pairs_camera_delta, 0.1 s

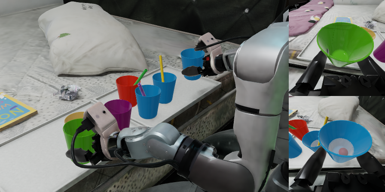R 152 -90 996, -63 5 78, 69 -42 59, 63. L -138 109 702, -78 12 61, 53 -39 75, 63. Camera 513, 0 -88 -48

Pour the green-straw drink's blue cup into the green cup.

R: position x=-13 y=-10 z=-40 rotation rx=+1.9 ry=-7.8 rz=-5.7 grip=-17 | L: position x=+35 y=-16 z=+11 rotation rx=+1.5 ry=+7.6 rz=+4.8 grip=-16
